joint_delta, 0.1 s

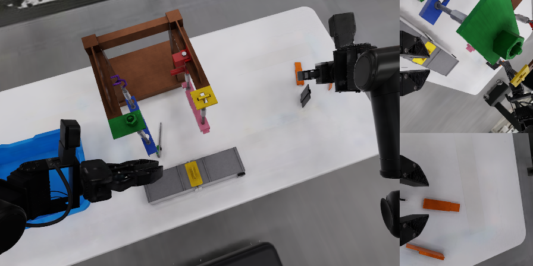R joints -28 -22 -7 -81 -14 78 4, 556 -437 89, 48 -9 -87, -18 -98 0, 44. L joints -42 54 -57 -99 68 40 -37, 402 66 179, 1 -86 -51, -76 -33 56, 18. Camera 227 17 817, 33 -11 -94, -32 -95 0

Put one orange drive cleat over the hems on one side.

R485521471522505495476499 L500500500500500500500499
